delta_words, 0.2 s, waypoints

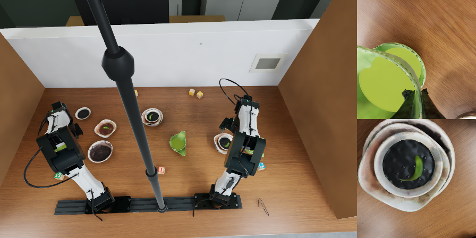R 287 851 467, 0 100 0, 80 0 -61, 100. L -529 897 459, -27 96 0, 74 21 63, 6. Camera 995, 2 83 56, 100 -2 0

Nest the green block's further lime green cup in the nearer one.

R right 0 open 1 L left 4 up 10 near 2 tipaway 2 ccw 2 tipleft 3 close 6
